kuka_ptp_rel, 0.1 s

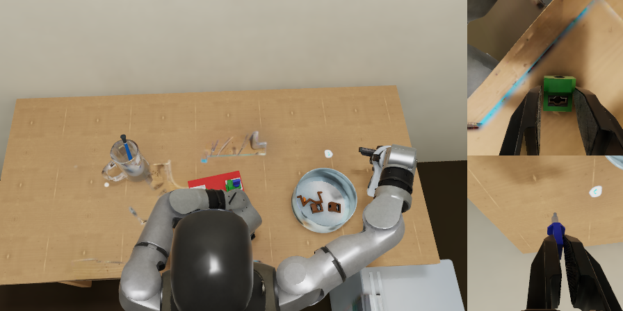R joints -86 -80 89 50 -83 -58 -17, 311 -396 152, 39 -10 -91, 25 97 1, 6. L joints -83 -1 -102 30 16 -57 -69, 122 -15 19, -22 25 -94, 74 68 1, 25. Camera -42 -15 1046, 39 -3 -92, -4 -100 1

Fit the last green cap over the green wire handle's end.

R: GRIP(0.0)
L: PTP_REL {A1 -0.17, A2 -0.03, A3 0.12, A4 -0.03, A5 -0.07, A6 -0.16, A7 0.06}
L: GRIP(0.0)
